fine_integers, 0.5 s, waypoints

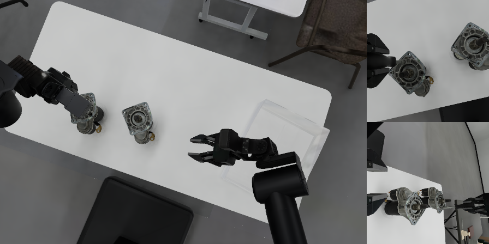R 452 -121 285, -26 82 -50, 96 21 -17, 34. L 470 283 299, 5 -1 -100, -97 22 -5, 23. Camera 430 -98 1156, 9 4 -99, 36 -93 0
45171,-12119,28525,-14399,-16144,-6308,3448,47036,28310,29917,-19391,24321,-561,2309

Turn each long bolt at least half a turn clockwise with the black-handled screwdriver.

45160,-12103,28514,-14398,-16139,-6296,3502,47037,28852,29947,-14273,27678,-661,0
